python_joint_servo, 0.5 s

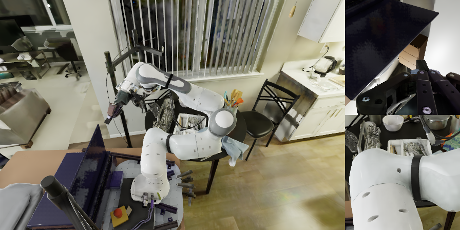R joints -2 80 126 -152 5 97 -8, 128 224 655, -70 51 -50, -59 -2 81, 0. Camera -489 -61 1211, 76 -4 -65, -5 -100 0
arm.servo_j([-0.026, 1.392, 2.203, -2.656, 0.088, 1.697, -0.139])
arm.gripper.move(0.000)

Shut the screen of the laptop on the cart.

arm.servo_j([-0.169, 1.395, 2.510, -2.868, -0.065, 1.844, -0.255])
